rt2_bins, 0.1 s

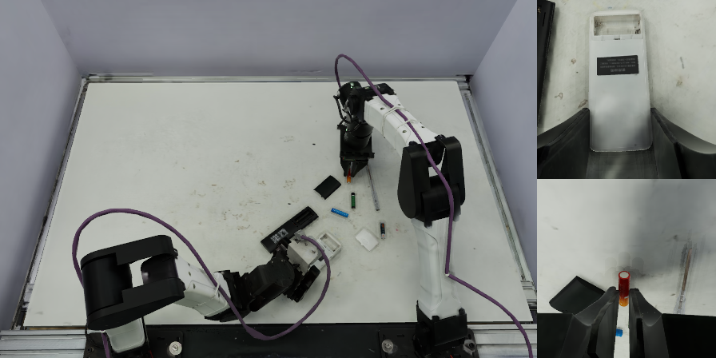R 423 -185 28, 8 0 -100, -8 -100 -1, 8. L 170 -53 19, 58 -67 -47, -75 -66 0, 54. Camera -153 26 947, 51 0 -86, -1 -100 0

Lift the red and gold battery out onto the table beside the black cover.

0 128 128 127 128 129 128 255 128 128 128 128 128 128 197
